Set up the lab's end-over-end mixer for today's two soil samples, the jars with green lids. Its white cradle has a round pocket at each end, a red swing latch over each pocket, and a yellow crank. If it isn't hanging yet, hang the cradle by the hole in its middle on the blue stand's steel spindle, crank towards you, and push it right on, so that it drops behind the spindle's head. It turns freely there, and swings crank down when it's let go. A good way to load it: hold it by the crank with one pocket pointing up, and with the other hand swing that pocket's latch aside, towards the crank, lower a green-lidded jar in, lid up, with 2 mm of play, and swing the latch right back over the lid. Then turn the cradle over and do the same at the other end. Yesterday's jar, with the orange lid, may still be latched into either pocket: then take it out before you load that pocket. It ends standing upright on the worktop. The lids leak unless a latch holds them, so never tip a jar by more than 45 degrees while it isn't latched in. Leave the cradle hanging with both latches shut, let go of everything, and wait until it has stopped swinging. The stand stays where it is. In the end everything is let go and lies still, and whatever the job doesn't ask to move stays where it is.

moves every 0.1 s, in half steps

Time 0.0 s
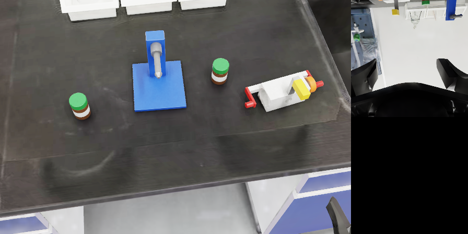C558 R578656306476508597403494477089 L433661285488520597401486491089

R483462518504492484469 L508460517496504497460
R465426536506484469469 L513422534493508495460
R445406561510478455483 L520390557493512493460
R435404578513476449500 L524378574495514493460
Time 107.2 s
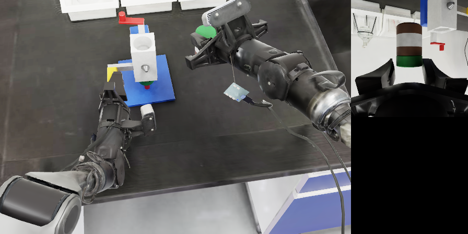C558 R515641384452540578415500448040 L470674382504499600499400499019

L486498512502506502500
L484498514502506502500
L486498514
L490498513
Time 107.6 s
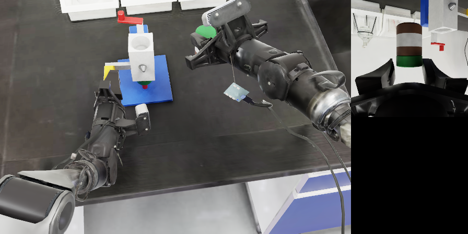C558 R515641384452540578415500448040 L468674383507499600501400499019

L495498509
L497498510
L499498508
L499498508
L499498508
L499498508
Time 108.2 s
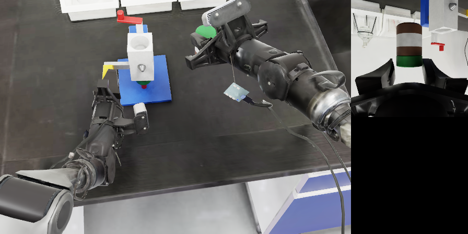C558 R515641384452540578415500448040 L467674384507499600501400499019

L501498506
L506500503
L508498501
L508498501
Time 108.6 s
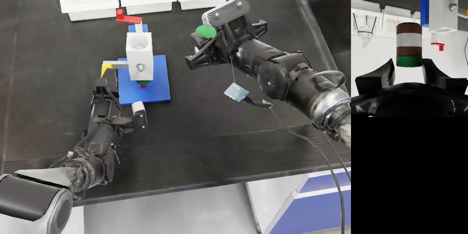C558 R515641384452540578415500448040 L466674385506499600500400499019

L508500499
L508500499
L512498498502504500490
L519498497
L523500495
L525498493502506500490
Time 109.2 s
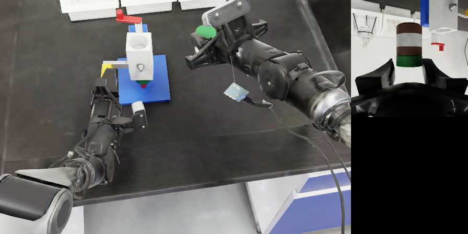C558 R515641384452540578415500448040 L466674385506499600500400499019

L529498492502508500490
L531498492502508502490
L534498490502508500490
L536500489502510502490
L538498487502510502490
L542498486502510500490
L547498484502510500490
L549500482502510502490
L549500482502510502490
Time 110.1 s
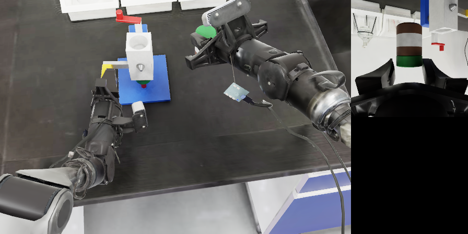C558 R515641384452540578415500448040 L466674385506499600499400499019

L549498482502510502490
L549498482502510502490
L549498484502510502490
L547498484501510504490
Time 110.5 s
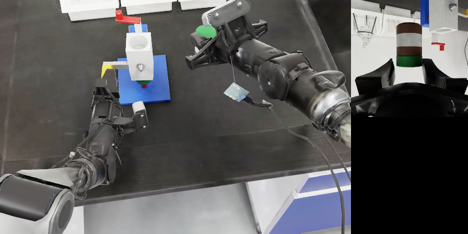C558 R515641384452540578415500448040 L466674384505499600499400499019

L549498484501512504490
L544498486501512504490
L542498488502510502490
L538498491500510502490
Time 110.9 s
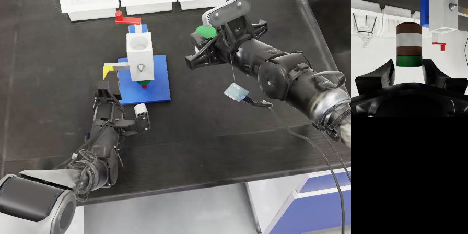C558 R515641384452540578415500448040 L467674383506498600499400498019

L531498494500508502490
L525498495500506502490
L518498498
L512498500
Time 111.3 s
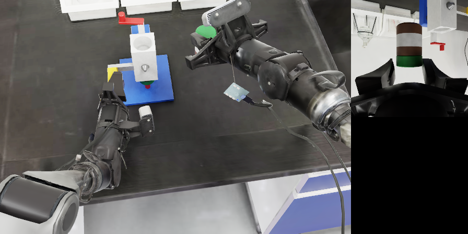C558 R515641384452540578415500448040 L470674382507498600499400498019

L506498501
hold
L495498503
L494500503
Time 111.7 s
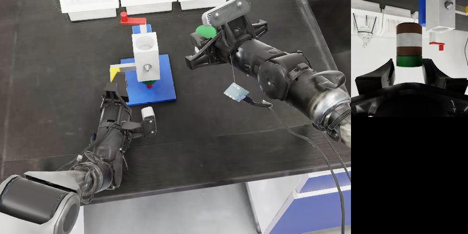C558 R515641384452540578415500448040 L472674382509498600500400498019

L494498503
L494500503
L494500503
L494498501
L494500501
L496500501
L490500501502496500490
L484502500502492500490
L482500502502492500490
L480500501502490500490
L480500501502492498490
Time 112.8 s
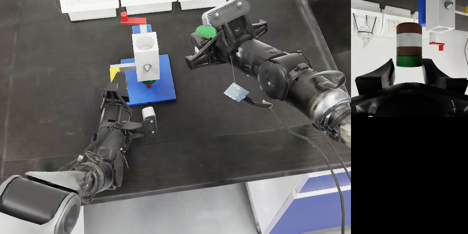C558 R515641384452540578415500448040 L472674382509498600501400498019

L480502501502492498490
L477502503502494498514
L475500505502496498510
L473502506502494498505
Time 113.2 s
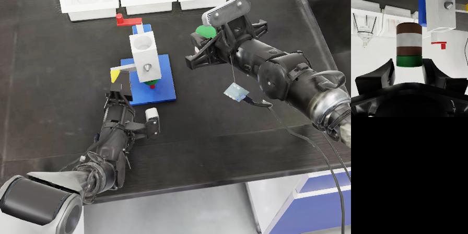C558 R515641384452540578415500448040 L475674382511498599502400498029

L461502507503490496500
L450504511501490496500
L444506514501490496500
L440508514499488496500
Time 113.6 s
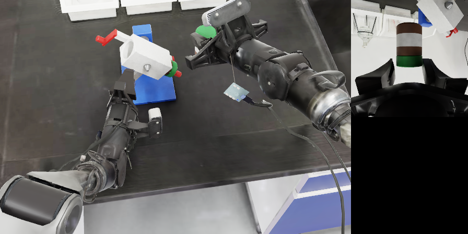C558 R515641384452540578415500448040 L477672382515496599503400495029

L433512515499488494500
L429516518497488494500
L431516515497488492500
L436518511495486491500
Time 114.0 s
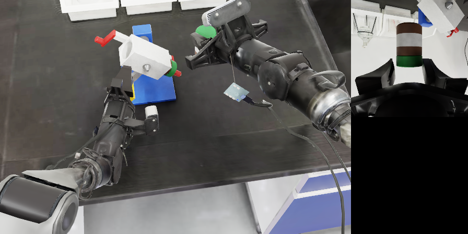C558 R515641384452540578415500448040 L476671384516495599503400495029

L438520510495486493500
L438520510495486493500
L438518510497484494500
L440518508497484492500
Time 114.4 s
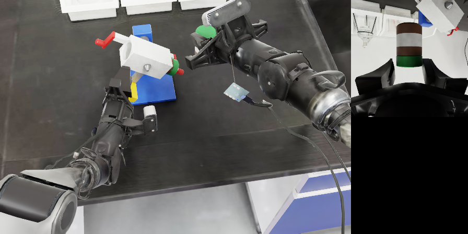C558 R515641384452540578415500448040 L475672384516496599503400495029

L449514507497486494500
L463508503499490494500
L482502500
L492502499
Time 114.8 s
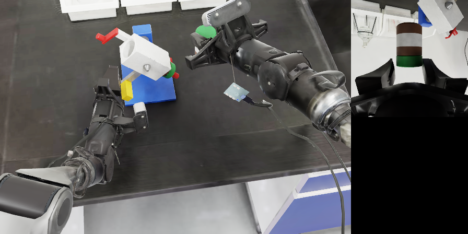C558 R515641384452540578415500448040 L468673385510496599500400496029

hold
L502504498
L502502498
hold
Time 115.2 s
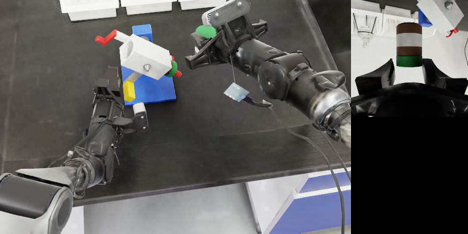C558 R515641384452540578415500448040 L468674385510497599500400497029

hold
hold
hold
hold
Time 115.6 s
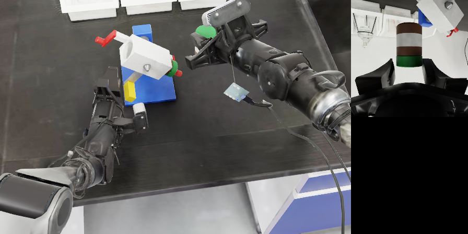C558 R515641384452540578415500448040 L467674385510497599500400497029

hold
hold
hold
hold
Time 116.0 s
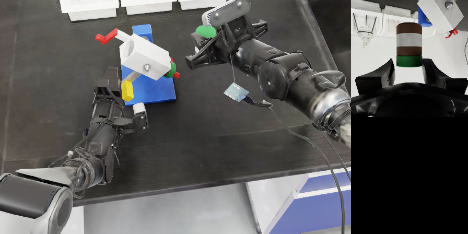C558 R515641384452540578415500448040 L467674385510497599500400497029

hold
hold
hold
hold
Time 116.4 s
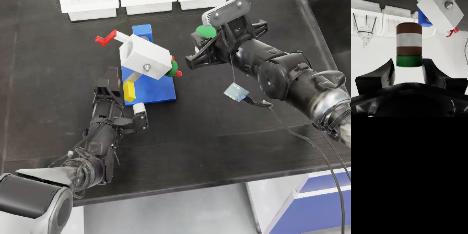C558 R515641384452540578415500448040 L467674385510497599500400497029

hold
hold
hold
hold
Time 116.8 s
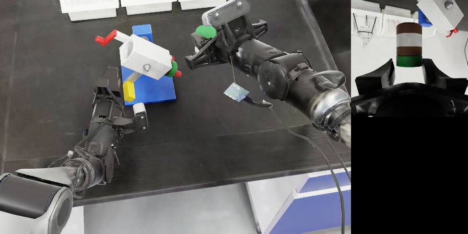C558 R515641384452540578415500448040 L467674385510497599500400497029

hold
hold
hold
hold
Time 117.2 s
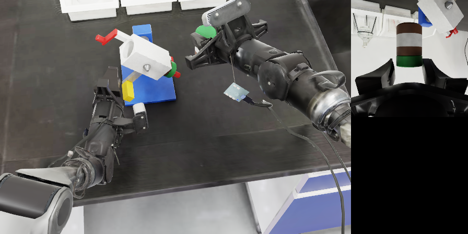C558 R515641384452540578415500448040 L467674385510497599500400497029

hold
hold
hold
hold
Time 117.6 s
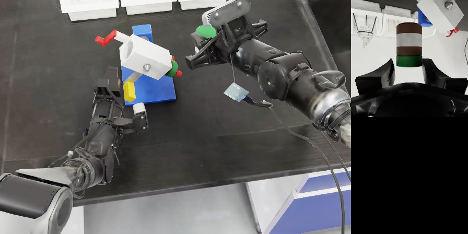C558 R515641384452540578415500448040 L467674385510497599500400497029

hold
hold
hold
hold
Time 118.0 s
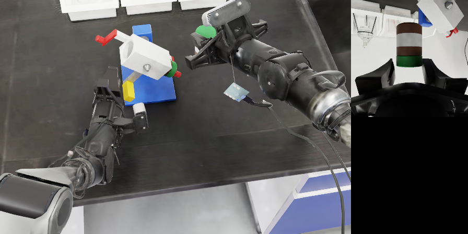C558 R515641384452540578415500448040 L467674385510497599500400497029

hold
hold
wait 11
L502506472493496493515
L502510444486494486515
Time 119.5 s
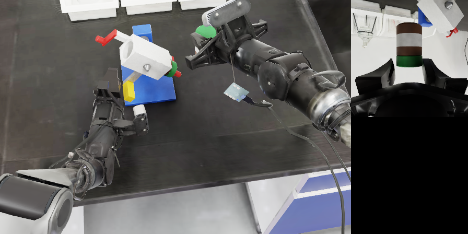C558 R515641384452540578415500448040 L468675382509500600499400500039

L505512432481488475507
L507510434482484467500
L511516453488480458505
L514524470490478454505
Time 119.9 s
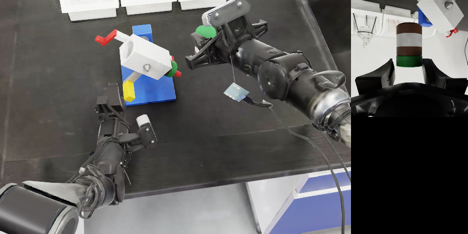C558 R515641384452540578415500448040 L470676372500507600481402507046

L516528484494476453500
L517530492496474453500
L518532500499474451500
L518534502498474453500
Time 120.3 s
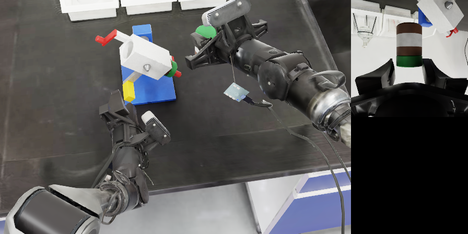C558 R515641384452540578415500448040 L473680370487511599454411503047

L518534502500474454500
L520532501502476454500
L520532501502476454500
L520532501504478456500
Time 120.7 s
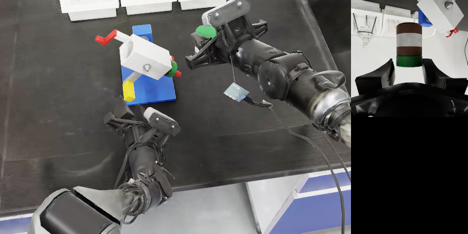C558 R515641384452540578415500448040 L476683370474514596432427492047

L516524502502486472500
L510518503500494488500
L508512503
L507510505
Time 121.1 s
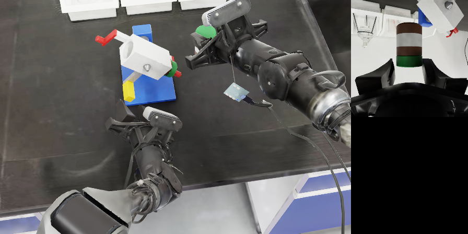C558 R515641384452540578415500448040 L476685370469516594426434487047

L509508505499506504500
L509508505499506504500
L509506505499506504500
L508504503
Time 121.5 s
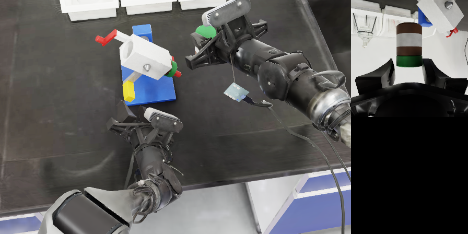C558 R515641384452540578415500448040 L477686370470516594427433488047

L506502503
hold
hold
hold
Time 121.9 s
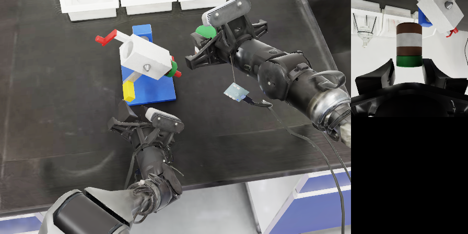C558 R515641384452540578415500448040 L477686370471516594427433489047

hold
L493504521
L489506539500498498500
L489506537
L483504534
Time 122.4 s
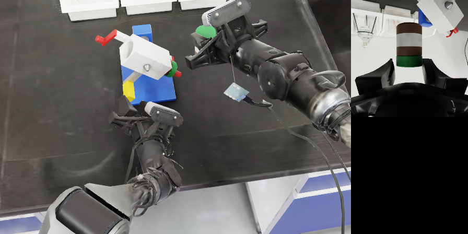C558 R515641384452540578415500448040 L477687375471516594426434488047

L484504530
L486502528
L491500519
L492498517
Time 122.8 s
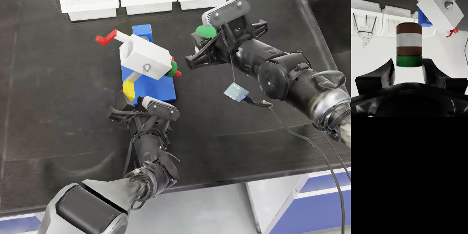C558 R515641384452540578415500448040 L475688379471516594426434488047

L494496517
L493496519
L491496519
L489496519
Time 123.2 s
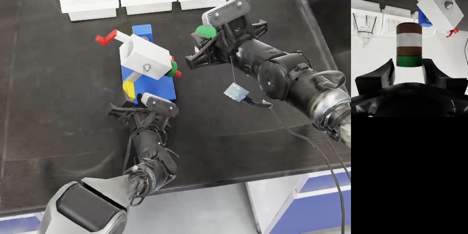C558 R515641384452540578415500448040 L475689382471516594426434488047

L492496515
L494494511
L497492506
L497492504502500502495
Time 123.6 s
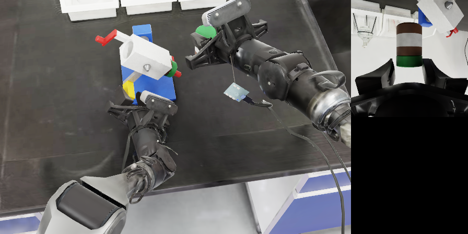C558 R515641384452540578415500448040 L474689383471517594426434488046

L497492504502500502495
L497490504502500502495
L496490501502500502495
L496492501502500502495
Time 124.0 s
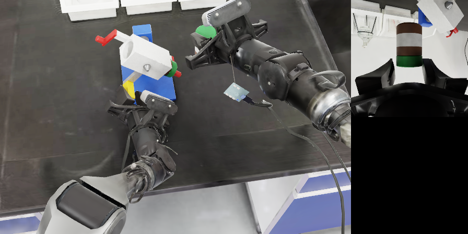C558 R515641384452540578415500448040 L474689383471516594426433489039

L498494500502500500495
L498494500500500500495
L498496500500498500495
L500496498500500500495
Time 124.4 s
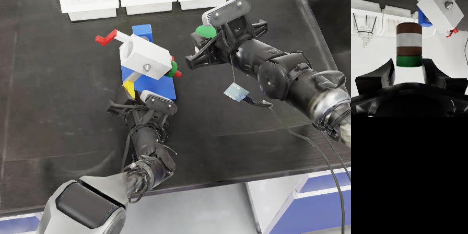C558 R515641384452540578415500448040 L474689383471516594427433489031

L500496500500500500495
L498496500500498498495
L500498500500498498495
L500498500500500500495
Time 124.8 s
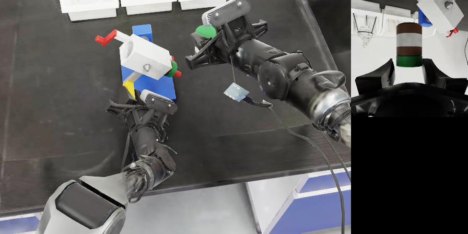C558 R515641384452540578415500448040 L474689383471516594427433489024

L500498500500500500495
L500498500500500500495
L500500500500500500495
L500502500500500500495
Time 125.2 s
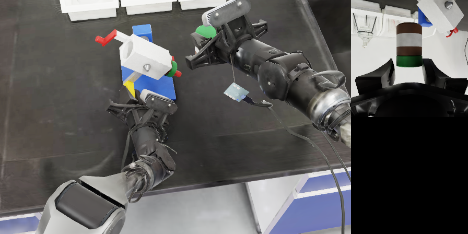C558 R516641384452540578415500448040 L474688383471516594427433488020

L500502500500500500495
L500502500500500500495
L500500500500500500508
hold
